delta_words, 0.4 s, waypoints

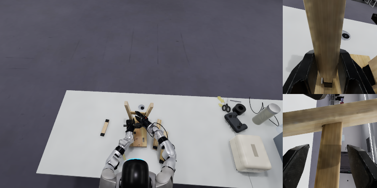R -9 1050 554, -68 13 72, -1 -98 17, 50. L -43 1129 554, 6 30 95, 98 -20 0, 21. Camera 1207, 2 82 57, 100 -3 0

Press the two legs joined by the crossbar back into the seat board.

R right 3 up 1 cw 1 open 1 L close 21
